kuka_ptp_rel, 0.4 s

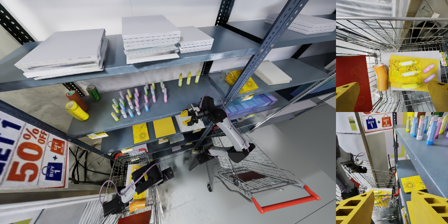R joints 12 66 84 -48 -65 -27, 217 -27 418, 18 96 -22, 98 -18 -2, 46. L joints 98 89 39 -12 13 23, -12 554 23, 15 48 -87, 95 -30 0, 87. Camera -81 194 970, 56 -22 -80, -37 -93 0

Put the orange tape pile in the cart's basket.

END
